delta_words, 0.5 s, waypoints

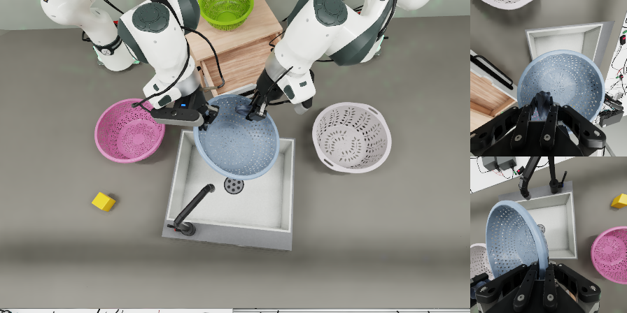R -119 724 357, 13 98 -14, -97 15 17, 12. L 20 698 385, -38 92 -7, -18 -15 -97, 35. Camera 1026, -3 94 34, 100 4 0

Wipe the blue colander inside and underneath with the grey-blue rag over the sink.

R right 10 up 1 near 11 tipnear 2 ccw 2 tipleft 1 close 12 L left 4 down 31 near 59 tipaway 1 ccw 1 tipleft 4 close 35
